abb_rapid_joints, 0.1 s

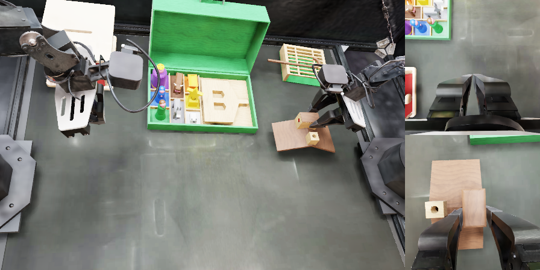R joints -41 -22 57 30 37 -61, 122 -232 77, -3 44 -90, 100 -3 -4, 28. L joints 22 -35 48 -7 57 26, 67 237 153, 0 -38 -93, -100 0 0, 0. Camera -260 191 700, 46 -21 -86, -10 -98 19
T_ROB_R: MoveAbsJ [-40.9,-21.9,57.4,30.1,36.9,-61.0], vmax, fine, tool0;
T_ROB_R: g_MoveTo 27.9;
T_ROB_L: MoveAbsJ [22.2,-34.6,48.3,-7.4,56.6,26.1], vmax, fine, tool0;
T_ROB_L: g_MoveTo 0.0;

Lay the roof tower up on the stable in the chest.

T_ROB_R: MoveAbsJ [-36.8,-19.4,46.4,19.6,45.7,-38.7], vmax, fine, tool0;
T_ROB_R: g_MoveTo 14.6;
